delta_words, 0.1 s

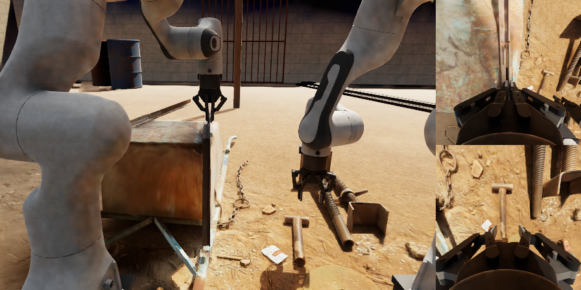R 307 449 856, 0 100 -1, 98 0 -21, 53. L -29 223 1045, 0 100 0, 100 0 2, 4. Camera 640, 0 30 95, 100 0 0

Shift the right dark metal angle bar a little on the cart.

R right 0 tipaway 0 open 1 L right 6 down 10 cw 1 close 4
